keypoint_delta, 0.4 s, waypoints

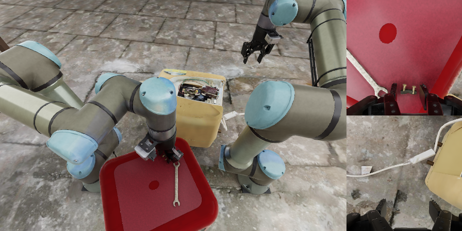R 387 489 717, 0 100 -1, -99 0 -16, 70. L -32 548 247, 0 100 0, -76 0 65, 39. Camera 888, -1 79 61, 100 1 0

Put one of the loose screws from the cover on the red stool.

R500500500496500499505500501 L499495500503500497496500503
